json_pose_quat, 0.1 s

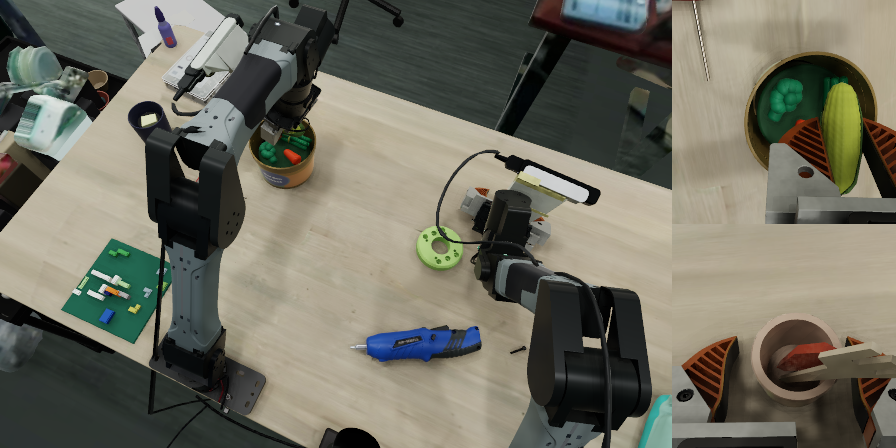R 534 -146 12, 84 -7 -54, -8 -100 0, 94. L 449 311 131, 18 27 -95, 98 -13 15, 33. Camera 4 10 796, 40 17 -90, 41 -91 1
{"right": {"position": [0.534, -0.146, 0.012], "rotation": [0.019, 0.878, -0.036, 0.477], "gripper": 0.094}, "left": {"position": [0.449, 0.311, 0.131], "rotation": [0.041, -0.736, -0.657, -0.157], "gripper": 0.033}}

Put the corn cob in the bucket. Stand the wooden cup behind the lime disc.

{"right": {"position": [0.531, -0.147, 0.015], "rotation": [0.021, 0.877, -0.037, 0.478]}, "left": {"position": [0.445, 0.313, 0.104], "rotation": [0.049, -0.729, -0.666, -0.150], "gripper": 0.000}}
